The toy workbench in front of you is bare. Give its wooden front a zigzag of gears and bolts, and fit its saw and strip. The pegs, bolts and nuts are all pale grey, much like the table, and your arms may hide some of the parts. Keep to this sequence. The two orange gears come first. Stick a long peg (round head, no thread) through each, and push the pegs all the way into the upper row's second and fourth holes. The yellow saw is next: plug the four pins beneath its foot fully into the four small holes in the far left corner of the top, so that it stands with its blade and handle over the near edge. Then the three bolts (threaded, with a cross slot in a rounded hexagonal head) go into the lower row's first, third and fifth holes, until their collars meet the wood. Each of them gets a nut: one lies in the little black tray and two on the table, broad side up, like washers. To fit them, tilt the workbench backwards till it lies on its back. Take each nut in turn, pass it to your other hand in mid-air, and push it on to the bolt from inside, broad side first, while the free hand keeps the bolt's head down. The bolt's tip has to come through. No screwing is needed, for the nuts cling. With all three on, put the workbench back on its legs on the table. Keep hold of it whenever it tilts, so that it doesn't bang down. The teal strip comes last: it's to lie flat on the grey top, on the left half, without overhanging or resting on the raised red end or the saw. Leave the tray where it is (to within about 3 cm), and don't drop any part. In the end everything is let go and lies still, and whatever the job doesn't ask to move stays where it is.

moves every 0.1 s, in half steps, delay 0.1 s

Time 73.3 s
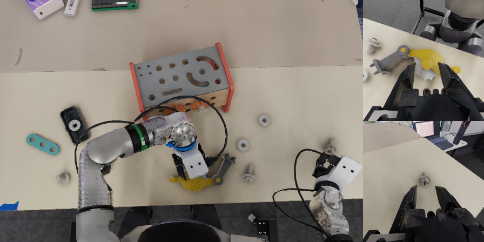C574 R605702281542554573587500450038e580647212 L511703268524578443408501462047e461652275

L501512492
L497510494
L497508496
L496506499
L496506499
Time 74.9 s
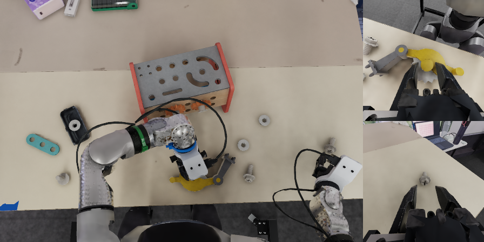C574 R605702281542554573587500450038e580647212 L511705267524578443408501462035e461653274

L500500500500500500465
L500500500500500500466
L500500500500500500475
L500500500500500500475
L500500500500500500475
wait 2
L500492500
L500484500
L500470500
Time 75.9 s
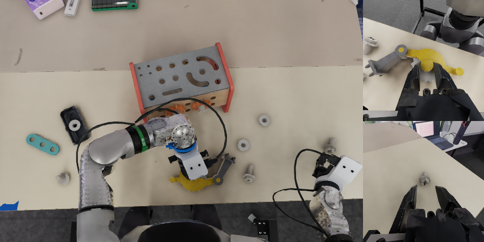C574 R605702281542554573587500450038e580647212 L511704268524579443408500462026e461652275

L504456499
L506462497
L506478497
L504490499
L506490501
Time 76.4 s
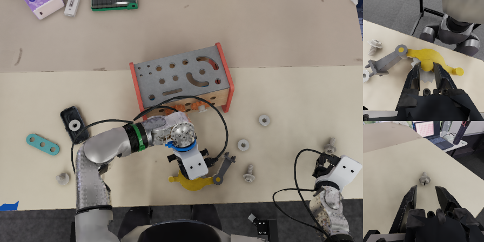C574 R605702281542554573587500450038e580647212 L510700267523579443408500462026e459650275

L506490501
L504492501
L504494499
L502496500
hold
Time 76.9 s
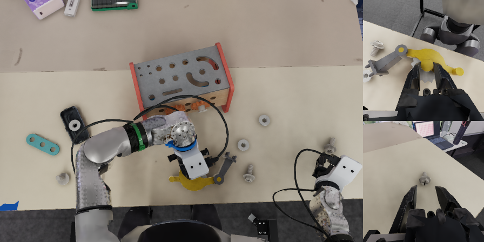C574 R605702281542554573587500450038e580647212 L511699267524578443408500462026e459650275

hold
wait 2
L512482500495494493490
L522464500490488485490
L535444501484482476490
L543434501481478471490
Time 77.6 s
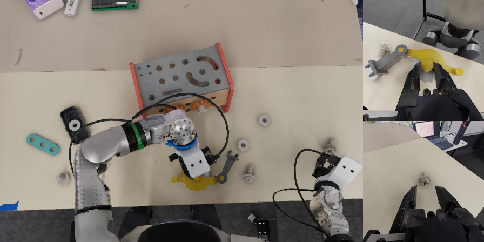C574 R605702281542554573587500450038e580647212 L514694268533574441410504456026e458649275

L549428500478476467490
L549426500477474467490
L549428500477474467490
L547426501477474467490
L545428501477474467490
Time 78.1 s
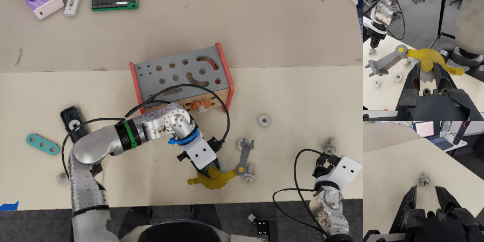C574 R605702281542554573587500450038e580647212 L524679268559553439423516439026e456648275

L541426504477474467490
L538428508475474468490
L532428513475474468490
L527430518475474470490
L522432521475474470490
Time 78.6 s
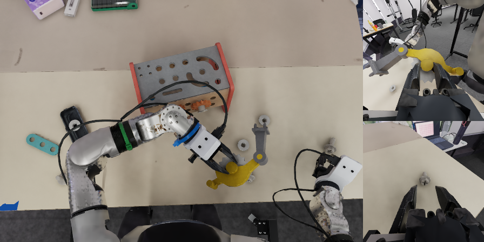C574 R605702281542554573587500450038e580647212 L532664270580527446441520422026e453650274

L516434524475474470490
L510434527473474470490
L505436532473474472490
L501436534473474472490
L496438539473474472490
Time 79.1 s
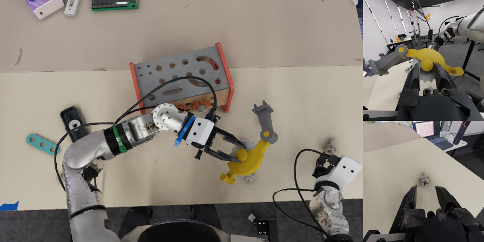C574 R605702281542554573587500450038e580647212 L534652276591502459459514410026e451652273

L492440540473474472490
L486442541472474474490
L482444541472474474490e488526486
L476448542472474474490e488528486
L474450543472474474490
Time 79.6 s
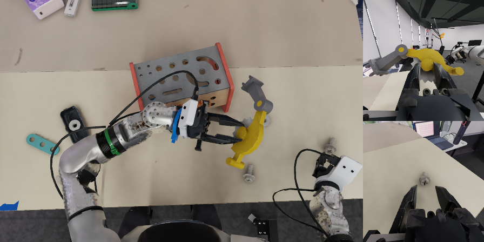C574 R605702281542554573587500450038e580647212 L531639286596476484483497402026e447656270

L468452542474476474490
L463456544472474474490
L457460545472474474490
L453462546472476474490
L446468545470476475490
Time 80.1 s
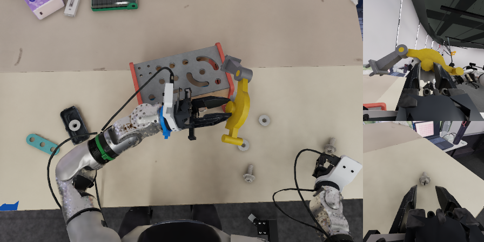C574 R605702281542554573587500450038e580647212 L524632296591460508499478402026e444660267

L443472546470476476490
L438480542470476476490
L436484541470478476490
L429494538470478476490
L427500536470478476490e486536464
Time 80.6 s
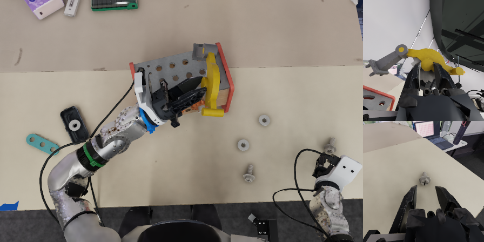C574 R605702281542554573587500450038e580647212 L509628307579451538512452413026e439664261

L424510530470478478490e489542459
L425514524472480480490
L447508513484486486490
L447514511484486488490
L441524513482484487490
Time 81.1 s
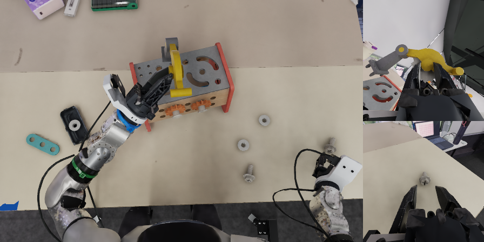C574 R605702281542554573587500450038e580647212 L495632313565451558516434427026e436670253

L441526513480486489490e502534463
L453524510484488488490e511536468
L462524504489492492490
L466524505491490497490
L476522502493494497490
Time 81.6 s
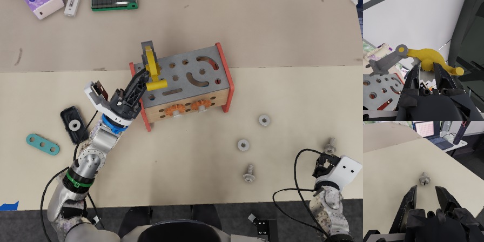C574 R605702281542554573587500450038e580647212 L484637316555455570516423438026e436675247

L484518501493496497490e516524483
L492518499e524528486
L498520498
L500524498501498506490
L503524495
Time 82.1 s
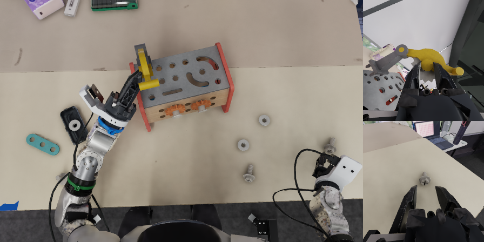C574 R605702281542554573587500450038e580647212 L481640317552456573515420441026e438678245

L505524495
L505522495e522520488
L507518495e521518493
L505512495
L504508497
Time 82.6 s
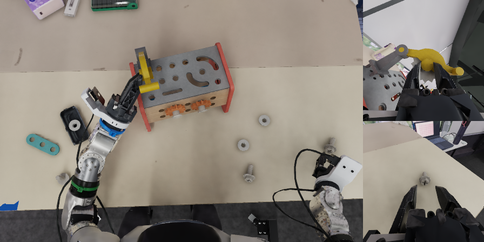C574 R605702281542554573587500450038e580647212 L481643316552455573515421441026e441681243

L506508497
L505508495
L507506495
L507504495
L507502495
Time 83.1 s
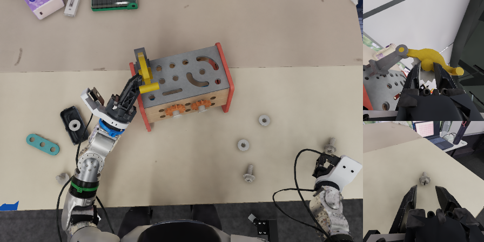C574 R605702281542554573587500450038e580647212 L481644316552456573516421441026e441681243

L504500497
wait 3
L498502500
L498504500
L496506501
L496510503
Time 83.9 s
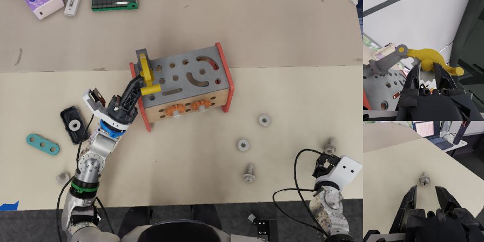C574 R605702281542554573587500450038e580647212 L481644316553456572516421440026e441681243

L496508503e514510498
L496506503e514508498
L496504503
L495506505
L497506505
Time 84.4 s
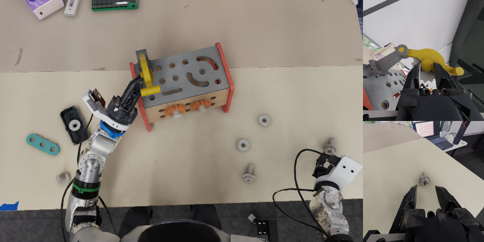C574 R605702281542554573587500450038e580647212 L481645316553455572516422440026e443682242

L499504504
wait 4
L500500500
L500502500
hold
L500502500
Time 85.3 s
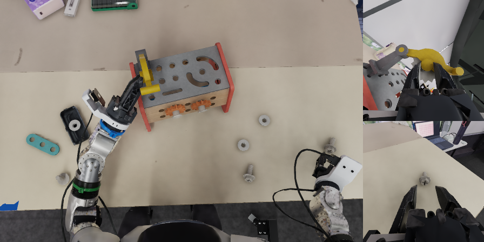C574 R605702281542554573587500450038e580647212 L481646316552456573517421441026e443682242

L500504498e516508497
L500504498e518510497
L500504498
L500504500
L502504500
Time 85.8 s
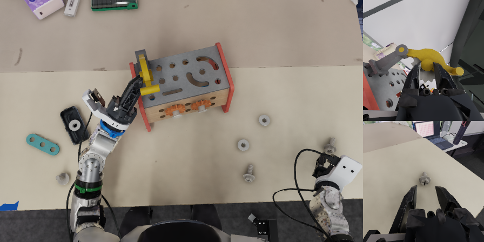C574 R605702281542554573587500450038e580647212 L480646316552456573517421441026e445683242

L502506500
L502504498
hold
hold
hold
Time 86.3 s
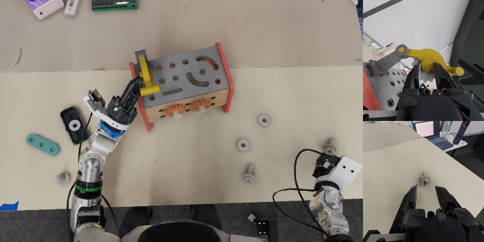C574 R605702281542554573587500450038e580647212 L480646316552456573516421441026e445684242

L502504498
L502506498
L502508500
L500508500
L500510500
L500510500
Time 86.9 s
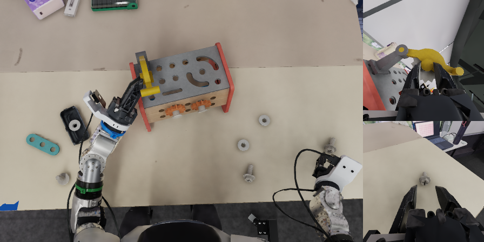C574 R605702281542554573587500450038e580647212 L480648316552456573516421441026e445684241

L500508500e512506498
L500504500e512506498
hold
hold
hold
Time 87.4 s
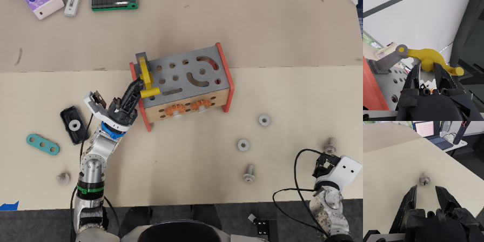C574 R605702281542554573587500450038e580647212 L480649316552456573516421440026e447685241

hold
L502502500500500500521
L500502500500500500521
L500502500500500500518
hold
hold
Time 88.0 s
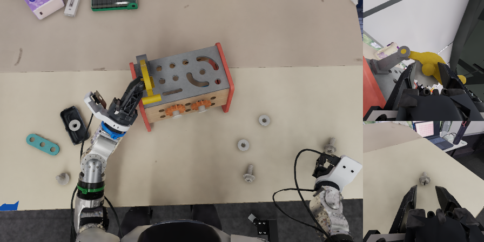C574 R605702281542554573587500450038e580647212 L480649316552456573516421440046e447685240

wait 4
L489510483
L479520469
L464524453501498506500
L455520448504498512500
L456516452504496514500
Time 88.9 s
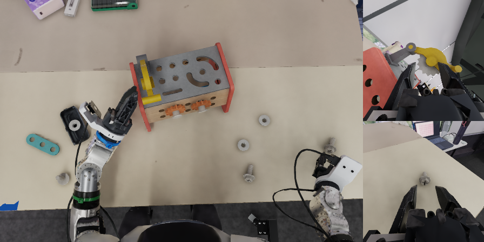C574 R605702281542554573587500450038e580647212 L476655311552459575520421442046e444685234

L453516457505494521500
L445520460505490532500
L460512476504492526500
L458512476504490526500
L447520472505488532500
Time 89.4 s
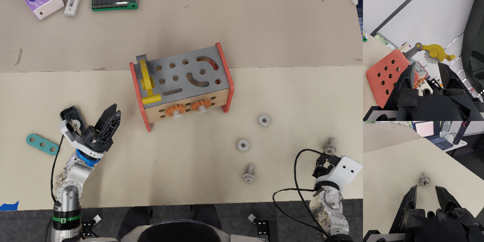C574 R605702281542554573587500450038e580647212 L465660303555468577537427443046e437681222

L458518476502490526500
L456514477504490528500
L447522470505488532500
L453518475504490528500
L453520475504488528500
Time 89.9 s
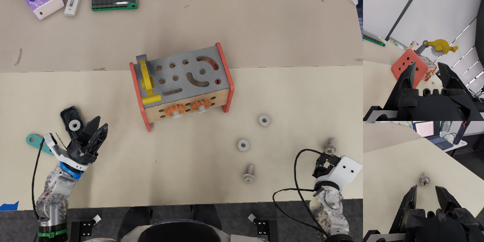C574 R605702281542554573587500450038e580647212 L455667296555479581556438446046e433677214

L446528468503488530500
L449528472502488528500
L451526469502488528500
L447532462503486530500
L447532462503488530500
